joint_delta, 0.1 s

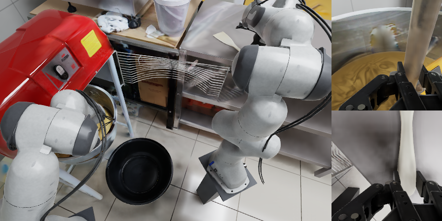R joints -59 -18 13 -133 15 122 121, 372 -709 924, 20 1 -98, 8 -100 1, 28. L joints -65 36 41 -134 128 141 -2, 584 276 663, 88 29 -38, 31 -95 0, 24. Camera -186 27 1598, 51 -23 -83, -41 -91 0

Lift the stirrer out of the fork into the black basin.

R502499499498507497500472 L501499500500503501498476
